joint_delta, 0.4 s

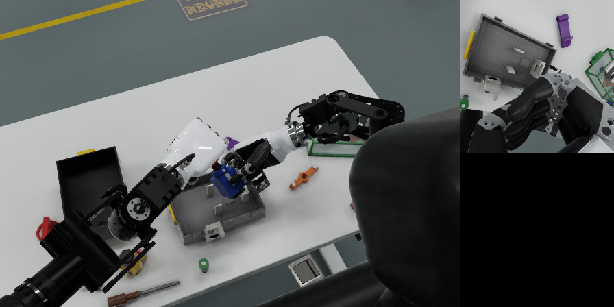R joints 56 -22 25 56 -20 41 -25, 411 -6 182, -18 96 20, 72 27 -64, 40, tips -68 109 188, -75 172 205, -73 119 151, -92 124 140, -112 129 130. L joints -62 32 -13 -93 128 1 4, 441 15 217, 12 -35 -93, 38 -85 37, 26, tips 49 114 185, 52 177 195, 53 126 143, 74 131 135, 94 134 126. Camera -26 173 968, 51 -22 -83, -39 -92 0

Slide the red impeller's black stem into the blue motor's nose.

R500502503497499503505460t500499500i500500500 L483486512516494486453474t500500500i500500500
